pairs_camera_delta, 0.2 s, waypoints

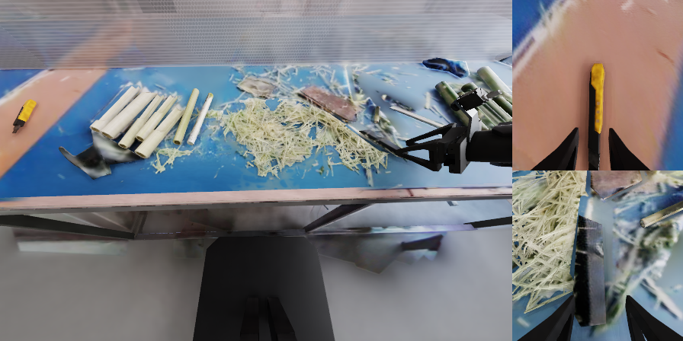R 374 -56 354, -40 -12 91, 80 -53 28, 47. L -714 -179 376, -27 -14 95, 91 -36 21, 28. Base. Camera 305, -1 -50 -86

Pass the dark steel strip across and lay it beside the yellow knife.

R: position x=-7 y=+8 z=+7 rotation rx=-1.5 ry=-0.6 rz=-0.8 grip=+1 | L: position x=-1 y=-6 z=-7 rotation rx=+1.0 ry=-0.4 rz=+0.2 grip=+1 | base forward=+0 left=+0 turn_left=+0.0
